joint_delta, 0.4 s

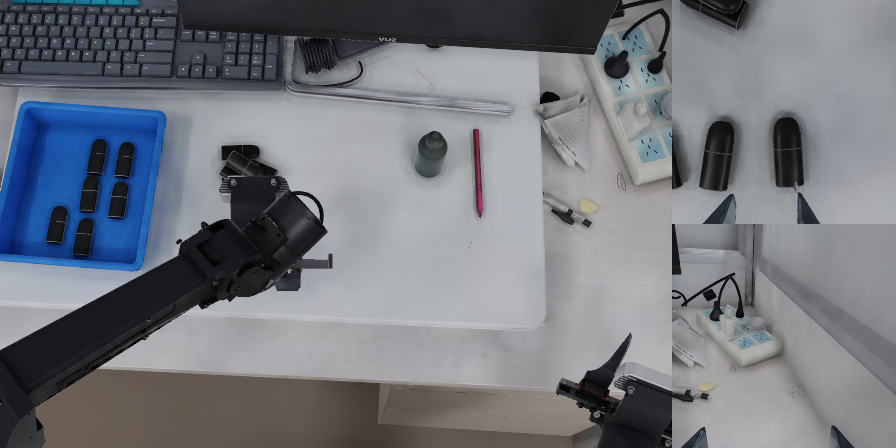R joints -15 4 3 -4 3 -6, 233 -374 112, 94 -31 -11, -30 -95 11, 57. L joints -43 99 80 -55 -16 -46, 308 82 72, 34 2 -94, 9 -100 1, 30. Camera -1 -39 1110, 33 3 -94, 10 -99 0

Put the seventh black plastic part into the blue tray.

R500500500500500500499 L481523519492489471499
